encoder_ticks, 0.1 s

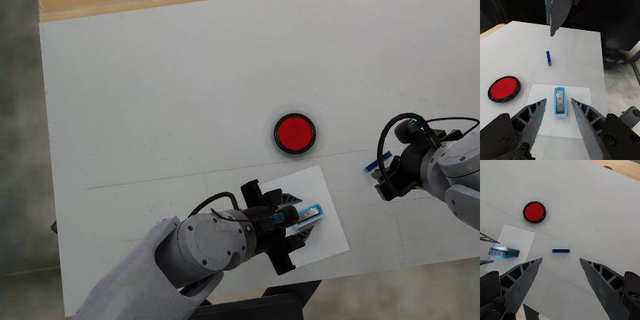R joints -68 -20 16 -100 69 26 -12, 299 -275 102, 30 15 -94, 45 -90 0, 62. L joints 88 -75 -36 -75 7 16 -24, 240 -125 50, 18 -69 -70, -97 -26 0, 41. Camera 139 -14 1141, 18 -3 -98, -15 -99 0
1272,1818,2226,907,2834,2348,1909,62,3053,1190,1638,1193,2130,2228,1779,41

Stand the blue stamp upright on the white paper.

1272,1818,2226,907,2834,2348,1908,62,3090,1266,1619,1040,2119,2298,1759,42
